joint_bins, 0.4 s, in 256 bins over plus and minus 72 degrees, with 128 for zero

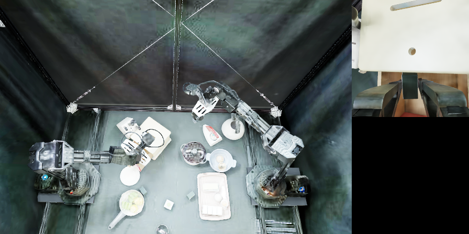R joints -44 12 -19 18 90 0, 256 -105 260, -13 29 -95, -72 63 29, 39. L joints 11 0 37 37 55 -62, 162 185 79, 50 2 -87, -55 -77 -33, 20. Camera -212 14 1232, 44 -2 -90, 1 -100 2

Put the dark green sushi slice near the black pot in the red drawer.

128 128 128 128 128 128 153 130 132 127 130 126 126 125
